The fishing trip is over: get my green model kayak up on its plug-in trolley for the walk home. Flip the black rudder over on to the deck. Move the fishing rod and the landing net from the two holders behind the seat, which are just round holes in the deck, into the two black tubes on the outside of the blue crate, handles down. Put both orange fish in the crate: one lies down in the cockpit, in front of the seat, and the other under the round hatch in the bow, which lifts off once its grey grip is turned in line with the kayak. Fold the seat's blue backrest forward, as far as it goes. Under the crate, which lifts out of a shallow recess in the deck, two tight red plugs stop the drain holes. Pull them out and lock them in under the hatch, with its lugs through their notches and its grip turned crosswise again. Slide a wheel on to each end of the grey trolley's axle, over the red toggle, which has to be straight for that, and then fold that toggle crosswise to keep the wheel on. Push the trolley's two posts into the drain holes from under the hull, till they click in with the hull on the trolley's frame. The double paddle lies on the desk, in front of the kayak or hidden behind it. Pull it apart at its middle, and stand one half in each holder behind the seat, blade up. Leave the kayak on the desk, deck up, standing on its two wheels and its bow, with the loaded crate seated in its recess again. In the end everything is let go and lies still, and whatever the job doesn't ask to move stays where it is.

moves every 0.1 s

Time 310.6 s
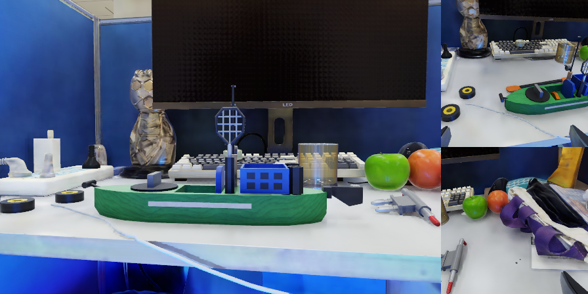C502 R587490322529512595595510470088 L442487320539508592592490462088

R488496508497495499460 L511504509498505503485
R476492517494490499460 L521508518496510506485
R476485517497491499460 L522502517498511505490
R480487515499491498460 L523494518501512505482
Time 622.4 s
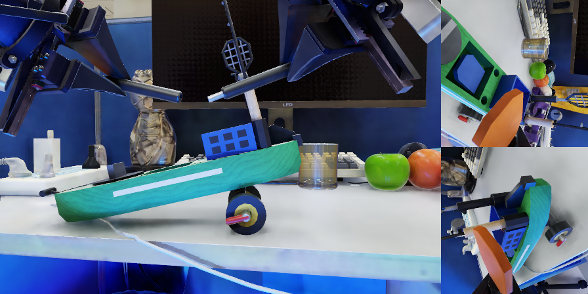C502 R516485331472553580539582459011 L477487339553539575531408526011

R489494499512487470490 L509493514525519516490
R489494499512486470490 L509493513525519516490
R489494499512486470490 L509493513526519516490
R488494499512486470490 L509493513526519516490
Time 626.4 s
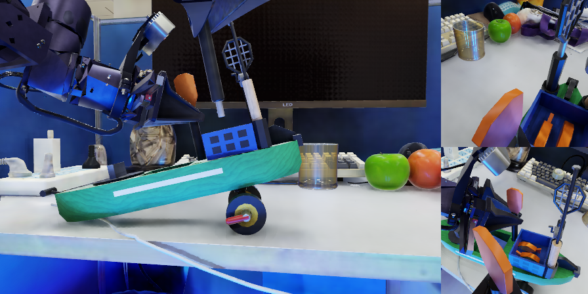C502 R496475329477540589593482532011 L494494361587526541545488412011

hold
L500502499
hold
hold
L500502499
L500502499
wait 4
L501505499
L502510499
L502508499500500500514
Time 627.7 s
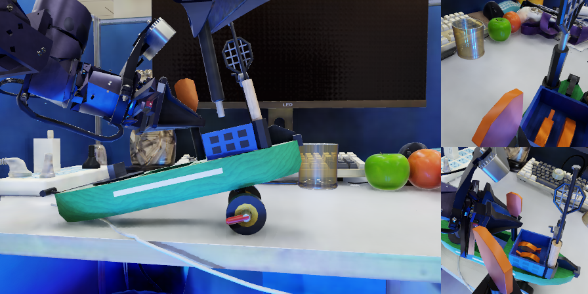C502 R496475329477540589593482532011 L494497361587526541545488412011

L501504499500500500514
L500501499499500500512
hold
hold
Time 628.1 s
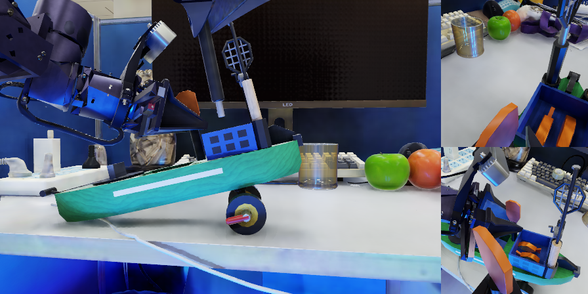C502 R496475329477540589593482532011 L494497361587526541545488412024

hold
hold
hold
hold
L489495495
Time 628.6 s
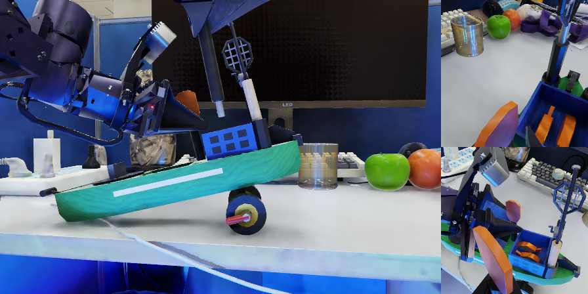C502 R496475329477540589593482532011 L494497360587526541545488412024

L477491490
L467489490501506502500
L465490491502513505500
L464494491502518508500
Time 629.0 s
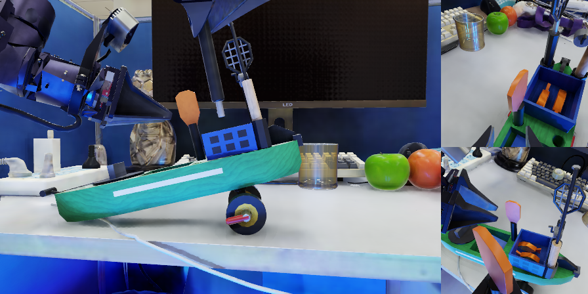C502 R496475329477540589593482532011 L483494358589528537541488410024

L463494490502520509500
L477498490502515506500
R493501511500502500490 L477500488501516505500
R486501523500505500490 L472500489501518507500
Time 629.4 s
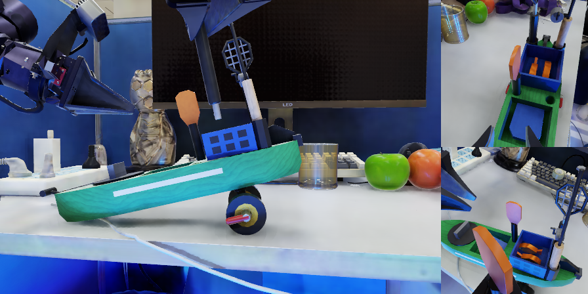C502 R494476331479541589593481531011 L471492357591537518522495402024

R489500519501504500490 L475497491500513504500
R488498520501504501490 L491500489499508501500
R485498526501506501490 L502500492499505499500
R483501531500507500490 L503497496500502498500
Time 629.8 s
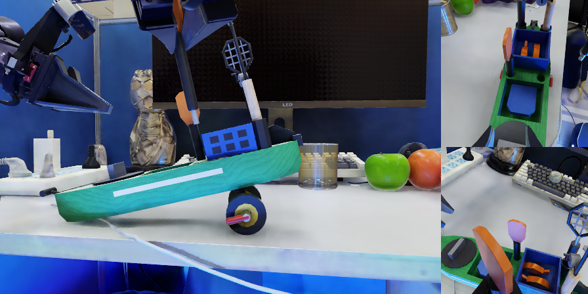C502 R489477340485540590595480525011 L465492356591541511514495401024

R487501528500506500490 L502497497
R492501520500505500490 L502497497
R499505514500503501490 L502496497
R503509510 L502496497
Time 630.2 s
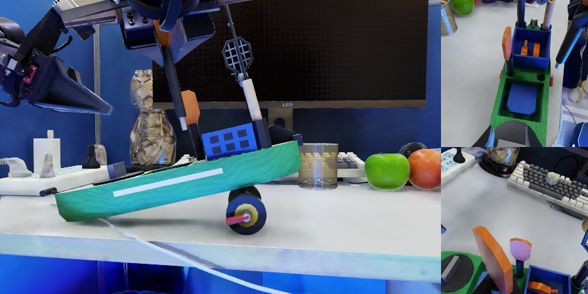C502 R486478347490540591596480520011 L466492356591541511514496401024

R503509509 L502496497
R501509506 L502496497
R501508504 L502496497
R502507504 L502496497
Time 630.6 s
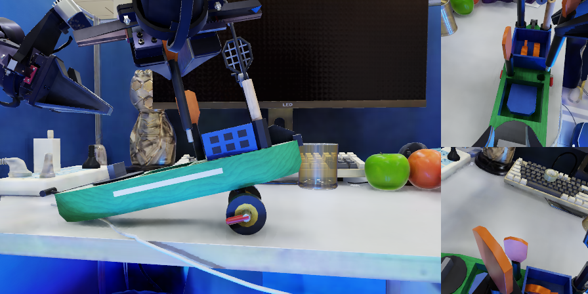C502 R488482349491540591596480518011 L466492356591541511514496401024

R502507504 L502496497
R502507504 L501496498
R501507504 L501498499
R500504502
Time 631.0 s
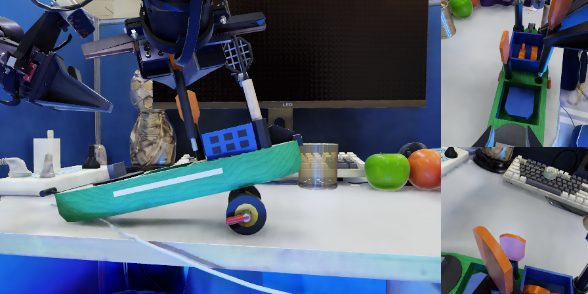C502 R489484350491540591596481518011 L466492355591539510513495401024

R499502501
hold
hold
R500505500499499500490
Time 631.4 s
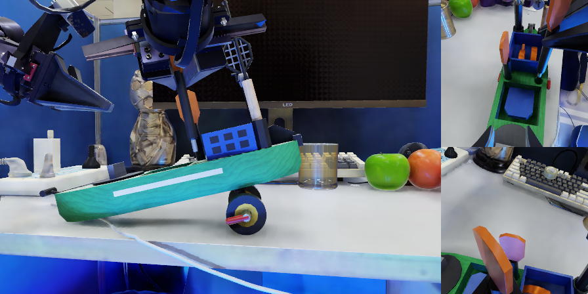C502 R489484350490540591596481519011 L466491355591539510513495401024

R500509500498498500490
R501513501
R502514501
R502512500
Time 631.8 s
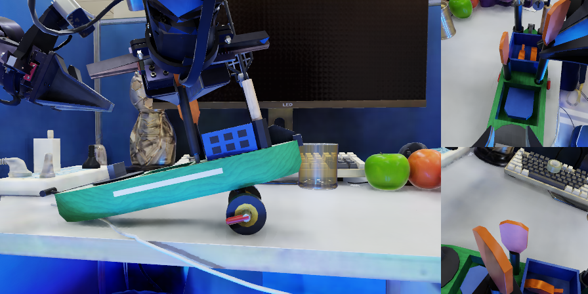C502 R490489350490541590596480520011 L466491355591539510513495401024

R500506500
hold
R500503501
R501506501
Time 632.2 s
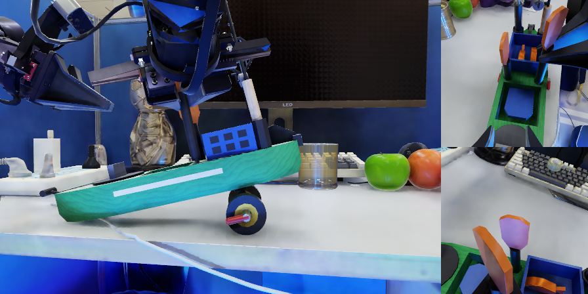C502 R490490350489541591596481520011 L466491355591539510513495401024

R501507500
R501507500
R501507500
R501508500
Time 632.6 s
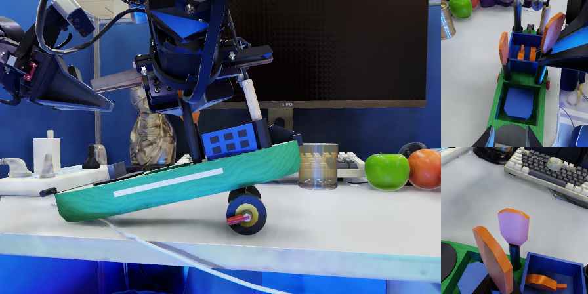C502 R490492350489540591596481520011 L466491355591539510513495401024

R501508500
R501508500
R500508500
R500508499498499498490
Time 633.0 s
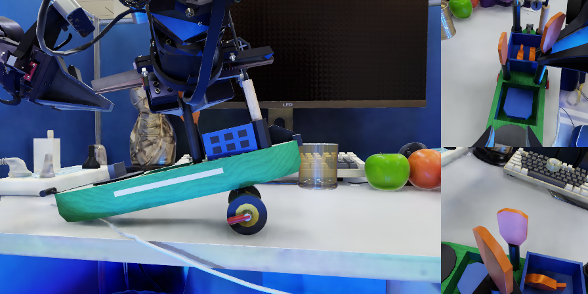C502 R490492351489539591596481519011 L466491355591539510513495401024

R500508499497499498490
R500508499497499499490
R500503500
R500502499
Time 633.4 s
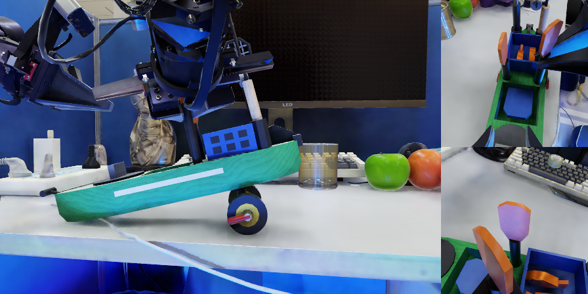C502 R490493351490541591596480520011 L466491355591539510513495401024

R500502499
hold
R500502499
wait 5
R500502499 L492496495501493499509
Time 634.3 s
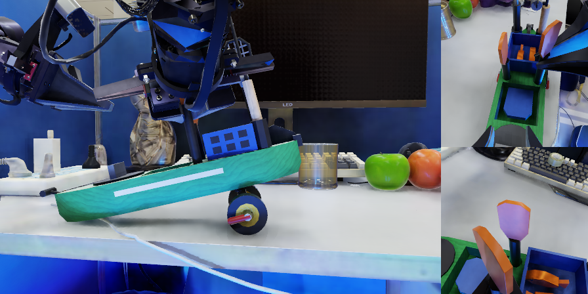C502 R491494351489541590596481520011 L466491354592539511514494401026

R501503499500500499490 L484492491502485498509
R501503499501500499514 L479488491504480498515
R501502499501500499514 L478488495504478499511
R500501500501500499512 L478490495503478499515
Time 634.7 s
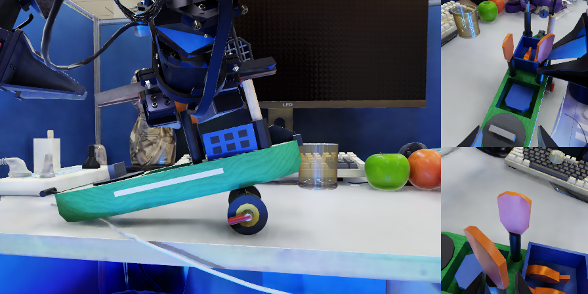C502 R491495350489542590596480520023 L460487349588535531535497406043

R499498502 L477490495503477499510
R501492491 L476490495503477499515
R502485480 L476489495503477499510
R505479471 L477490496502478499515
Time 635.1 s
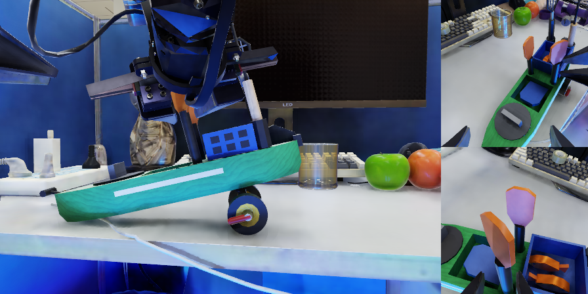C502 R491493344488542590595480523024 L453483344578532554557498418061

R509479469502503501500 L479491496502480499510
R510484474501503500500 L482494498502483499506
R520485482502501502514 L481494498502483499511
R531485488503500505514 L480494497502482499510
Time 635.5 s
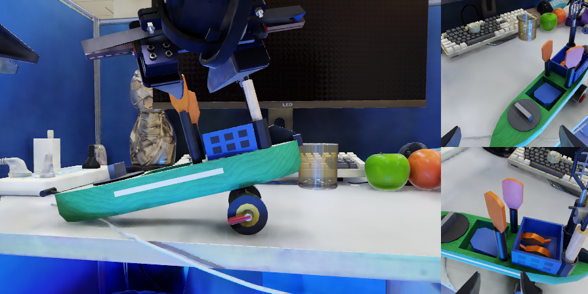C502 R496487334487542590596482523034 L447481341567530568572498430075

R529485492503499506508 L481493497502484500506
R527485496503498507518 L482494498502484500510
R531487497502497507517 L481495497502484499510
R534486498503497507510 L480496496501483499506
